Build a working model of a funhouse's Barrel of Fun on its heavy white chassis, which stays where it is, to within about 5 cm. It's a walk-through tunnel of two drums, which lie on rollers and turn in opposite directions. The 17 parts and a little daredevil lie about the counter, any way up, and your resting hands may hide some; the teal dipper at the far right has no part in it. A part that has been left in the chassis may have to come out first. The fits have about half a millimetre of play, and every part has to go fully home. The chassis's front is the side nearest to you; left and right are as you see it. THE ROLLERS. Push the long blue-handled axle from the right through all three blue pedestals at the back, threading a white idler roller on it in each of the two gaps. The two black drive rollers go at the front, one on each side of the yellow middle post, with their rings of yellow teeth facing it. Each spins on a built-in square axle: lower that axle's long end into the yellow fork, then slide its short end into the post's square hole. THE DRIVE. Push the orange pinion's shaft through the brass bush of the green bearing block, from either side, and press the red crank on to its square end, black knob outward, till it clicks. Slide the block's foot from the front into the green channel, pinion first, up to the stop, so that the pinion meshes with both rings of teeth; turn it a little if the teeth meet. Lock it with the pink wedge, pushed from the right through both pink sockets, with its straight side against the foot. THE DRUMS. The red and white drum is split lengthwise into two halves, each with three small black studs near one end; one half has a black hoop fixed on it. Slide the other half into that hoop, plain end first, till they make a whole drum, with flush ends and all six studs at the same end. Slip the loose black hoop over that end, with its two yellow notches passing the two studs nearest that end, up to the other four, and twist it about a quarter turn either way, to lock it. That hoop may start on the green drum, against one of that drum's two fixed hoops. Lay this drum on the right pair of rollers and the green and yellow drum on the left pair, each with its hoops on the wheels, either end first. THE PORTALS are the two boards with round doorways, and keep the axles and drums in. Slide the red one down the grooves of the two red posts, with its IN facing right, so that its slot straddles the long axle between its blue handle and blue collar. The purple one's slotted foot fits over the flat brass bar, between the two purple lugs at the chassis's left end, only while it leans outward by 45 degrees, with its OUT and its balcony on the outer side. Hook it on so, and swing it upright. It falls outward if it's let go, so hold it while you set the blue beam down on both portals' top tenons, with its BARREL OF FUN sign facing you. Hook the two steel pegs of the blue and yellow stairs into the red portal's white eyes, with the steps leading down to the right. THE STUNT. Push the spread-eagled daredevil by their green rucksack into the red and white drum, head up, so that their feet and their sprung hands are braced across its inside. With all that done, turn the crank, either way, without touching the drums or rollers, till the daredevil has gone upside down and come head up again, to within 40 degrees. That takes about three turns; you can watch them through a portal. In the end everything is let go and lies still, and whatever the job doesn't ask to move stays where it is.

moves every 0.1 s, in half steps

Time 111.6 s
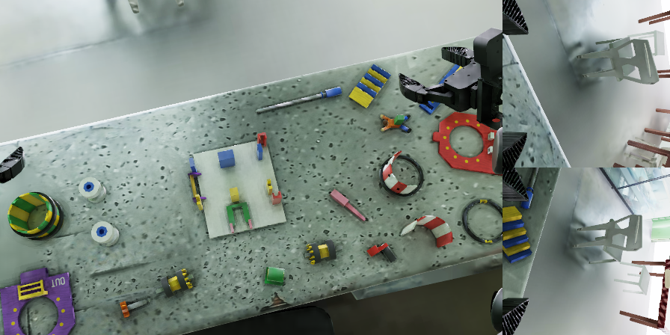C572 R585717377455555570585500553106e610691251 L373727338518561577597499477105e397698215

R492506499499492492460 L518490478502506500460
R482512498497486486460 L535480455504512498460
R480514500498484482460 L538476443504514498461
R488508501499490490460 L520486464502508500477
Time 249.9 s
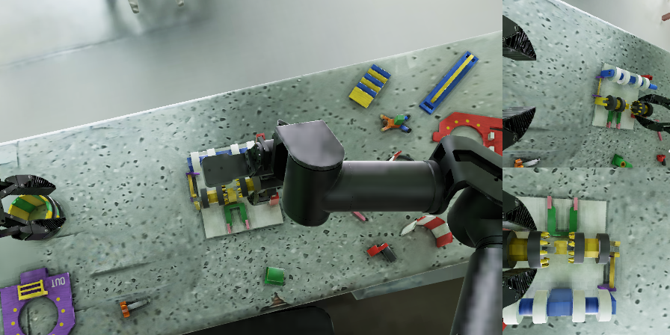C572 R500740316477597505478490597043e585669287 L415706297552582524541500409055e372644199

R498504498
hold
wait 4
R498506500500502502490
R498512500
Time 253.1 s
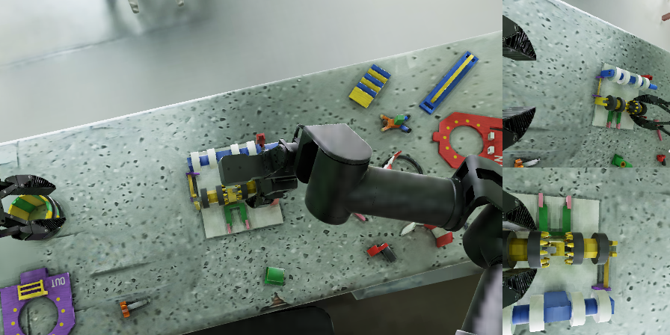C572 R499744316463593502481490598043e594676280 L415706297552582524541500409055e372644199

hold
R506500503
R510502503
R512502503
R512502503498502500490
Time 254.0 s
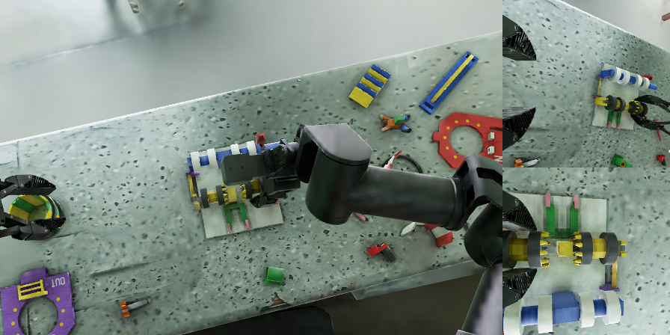C572 R501745316466594503481490598043e593675280 L415706297552582524541500409055e372644199

R500504500501500492490
R500504500501500492490
R500502500503498492490
R500502500503498492490
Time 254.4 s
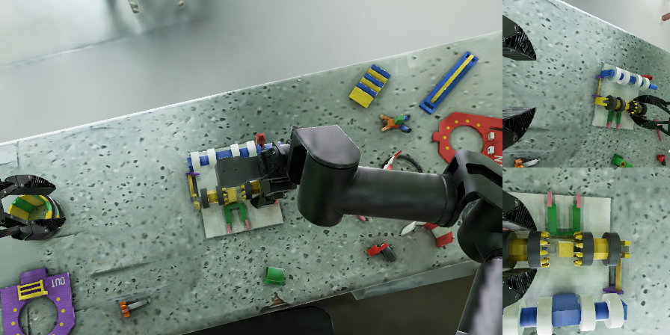C572 R501746316471596504481490598043e591674282 L415706297552582524541500409055e372644199

R498504500501500494490
R498506500
R498504500
R500500500
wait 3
R498500500
R496498500
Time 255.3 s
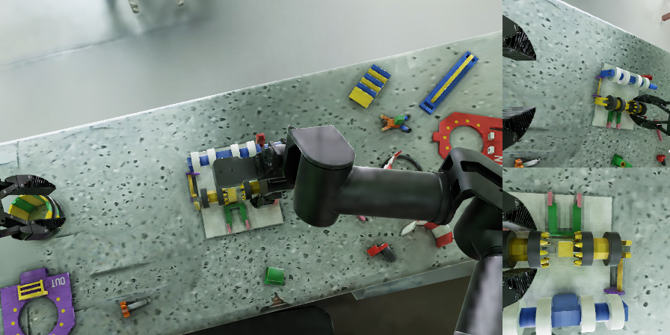C572 R501746316473596504481490598043e589674283 L415706297552582524541500409055e372644199

R492498497
R488498497
R486498497
R484500496
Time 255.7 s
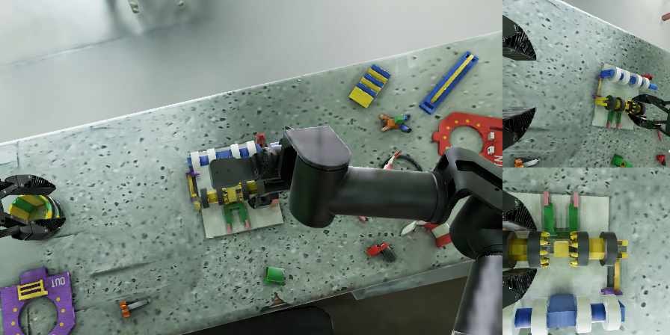C572 R500746316473596504481491598043e588674283 L415706297552582524541500409055e372644199

R488498497
R500500500500500500490
R500500500
hold
hold
hold
R498498498
R498498500
hold
R498500500
R498502500
hold
R498500498
hold
R498498498
R498498500
hold
hold
hold
hold
hold
hold
R500500500
hold
hold
hold
hold
R500498500
R500498500
hold
R498500502
R498500500
R498502498
R498500498
hold
hold
R498498500
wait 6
R500500500
R502500500
hold
hold
hold
hold
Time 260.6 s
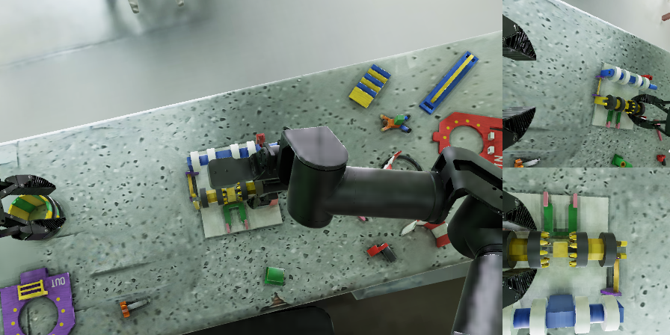C572 R499746316473596504481491598043e587674284 L415706297552582524541500409055e372644199

hold
hold
R502500500
R500498500
R500500500
R500502500
hold
R500502498
R500500498
hold
R500498500
hold
hold
R500500500
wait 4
R496500500
R490500501
R492500501
R500500500
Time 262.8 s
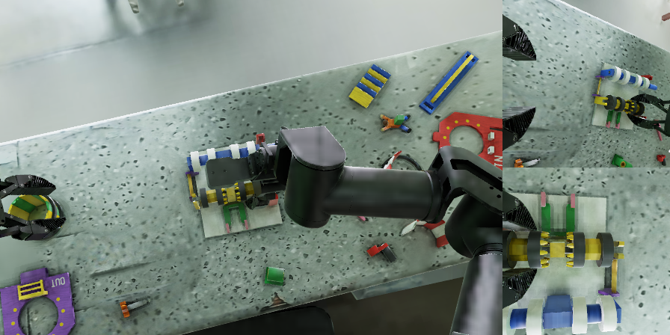C572 R499746315474596504481491598043e586674284 L415706297552582524541500409055e372644199

R500500500
hold
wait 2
R496500500
R494500499
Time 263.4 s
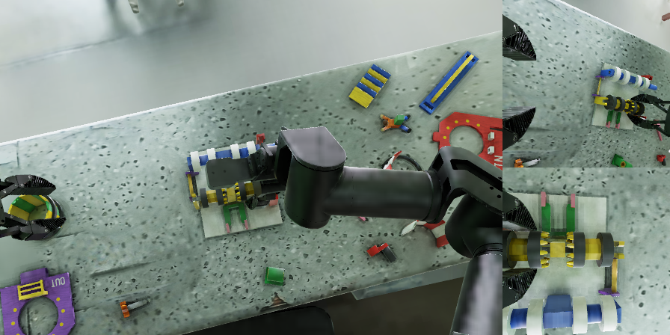C572 R499746315474596504481491598043e586674284 L415706297552582524541500409055e372644199

R496500500
R500500500
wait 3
R500500500500500500514
R500500500500500500514
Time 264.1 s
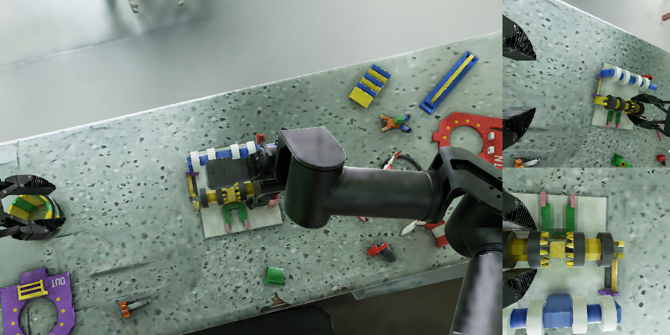C572 R499746315474596504481491598047e586674284 L415706297552582524541500409055e372644199

R500500500500500500512
R500500502500500500505
hold
R502500504
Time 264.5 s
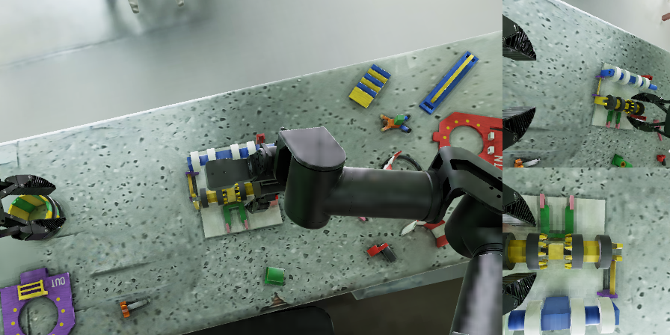C572 R498746315474596503481491598055e586674284 L415706297552582524541500409055e372644199

R502500504
R502500504
R502502504
R502502504
R502500504
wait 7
R512472499 L509512487497500510472
R522444500 L519526474492502519472
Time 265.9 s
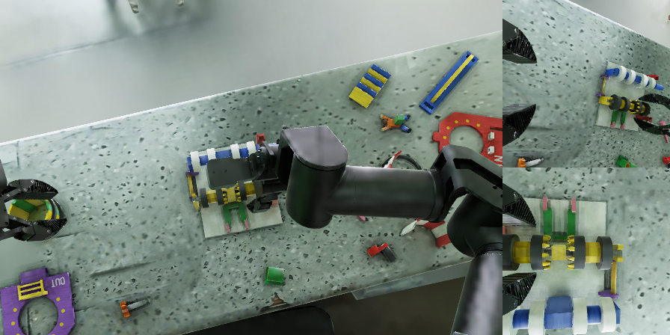C572 R500743315474596503481492598055e587673284 L415708296548585522541500409042e372644199

R526428505 L529528467492504523479
R516456504 L522516482497502514492
R532468505502504504500 L522516482495504514500
R554470505497508508500 L521524474492502519500
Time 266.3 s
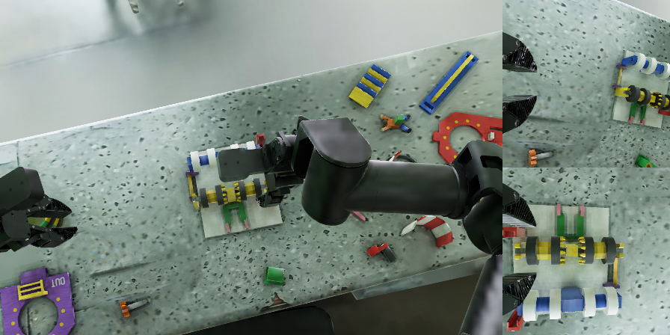C572 R506733315472596504483491598055e593668283 L419713290537591517541501409028e372644202

R563464510497510510500 L533528469492504521500
R538478504499506506500 L520516482495504514500
R540482504499504506500 L520516482495504514500
R554478503495506510500 L521526474494502520500
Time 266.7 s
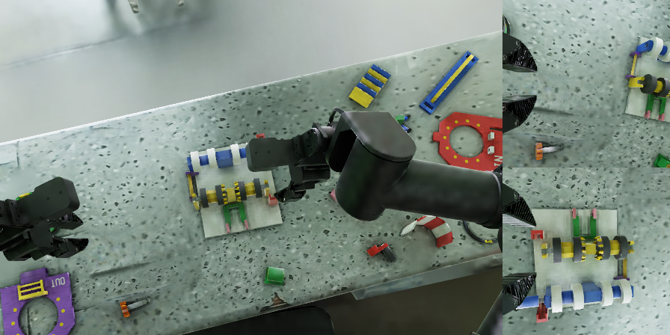C572 R515728317466594504487492599055e604666277 L423718286525596513540502408028e373644208

R571472511497510510500 L531530467492506521500
R546482506499506506500 L520520478493504513500
R546482504497506506500 L520520478493502513500
R556476503495506510500 L521528472492502519500
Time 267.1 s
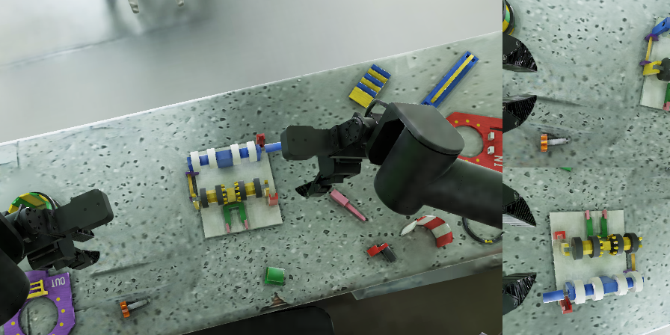C572 R526723318461592503492493599055e614662269 L427723281513599507538502408028e374645218

R573472513497508510500 L531530469492506521500
R549484509499506506500 L522518480495504514500
R550484507498508504500 L522518480495502514500
R556478503495506508500 L520524476492502519500
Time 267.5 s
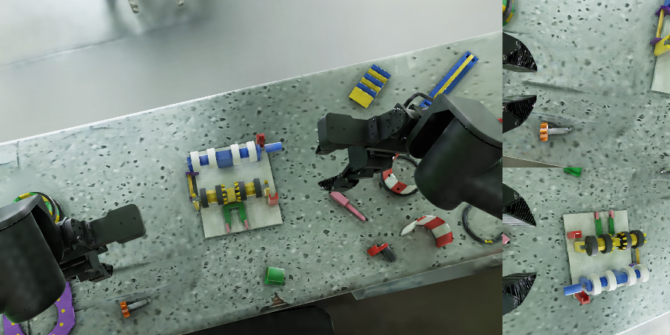C572 R536718319456590503496495600055e622657260 L432728275502600502536501407028e379645231

R571472515497510510500 L523526472492504525500e554442604
R549484509499508506500 L512516483494502520500e543452573
R551484509500506504500 L512518481494500520500e549466571
R558478506497506508500 L514524477492500521500
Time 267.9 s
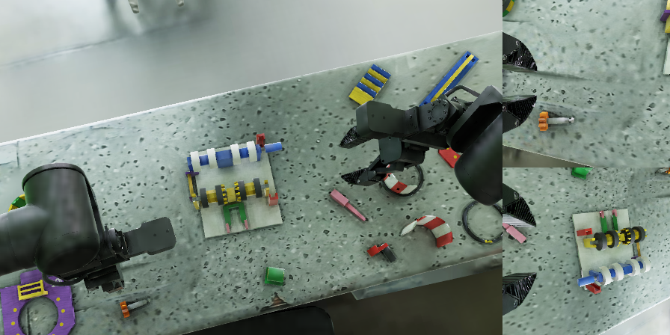C572 R547714321451587504501496600055e628651252 L436732270488599498535502406028e388637247

R573472513497510508500 L519530472490502523500
R550484507497506506500 L512522483494500516500
R550484507497506506500 L510520481494500516500e565456551
R554480503495506508500 L514524477492502519500e585452558
